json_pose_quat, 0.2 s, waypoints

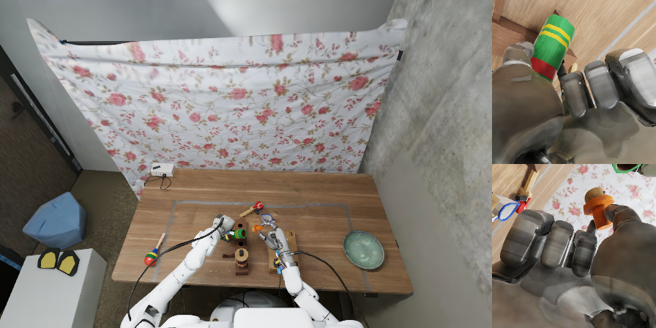R 488 -6 214, 44 89 -15, -87 46 19, 14, tips -52 -152 231, -54 -177 233, -29 -144 135, -8 -146 131, 11 -151 124. L 488 142 144, 3 16 -99, 100 -9 1, 35, tips -68 146 223, -72 195 225, -32 151 125, -12 153 123, 9 160 116. Camera -103 62 1332, 67 0 -75, 0 -100 0
{"right": {"position": [0.488, -0.006, 0.214], "rotation": [0.518, -0.337, 0.679, 0.395], "gripper": 0.014, "thumb": [-0.052, -0.152, 0.231], "index": [-0.054, -0.177, 0.233], "middle": [-0.029, -0.144, 0.135], "ring": [-0.008, -0.146, 0.131], "little": [0.011, -0.151, 0.124]}, "left": {"position": [0.488, 0.142, 0.144], "rotation": [0.049, -0.735, -0.673, -0.063], "gripper": 0.035, "thumb": [-0.068, 0.146, 0.223], "index": [-0.072, 0.195, 0.225], "middle": [-0.032, 0.151, 0.125], "ring": [-0.012, 0.153, 0.123], "little": [0.009, 0.160, 0.116]}}

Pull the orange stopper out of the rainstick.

{"right": {"position": [0.516, -0.034, 0.207], "rotation": [0.497, -0.363, 0.701, 0.360], "gripper": 0.000, "index": [-0.053, -0.176, 0.233]}, "left": {"gripper": 0.000, "thumb": [-0.068, 0.145, 0.223]}}
